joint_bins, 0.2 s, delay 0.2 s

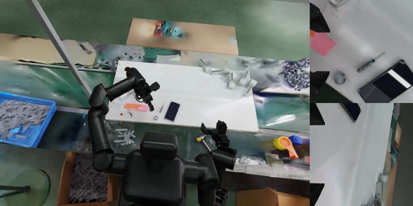R joints 27 -11 -35 -156 -4 68 42, 382 -353 123, 81 18 -56, 25 -97 5, 108. L joints 84 153 90 -78 101 87 9, 477 90 93, 3 -7 -100, -79 -61 2, 79. Camera -113 2 1251, 47 3 -88, 9 -100 1

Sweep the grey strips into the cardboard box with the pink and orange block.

128 128 128 128 128 128 128 255 115 112 98 118 75 77 68 193
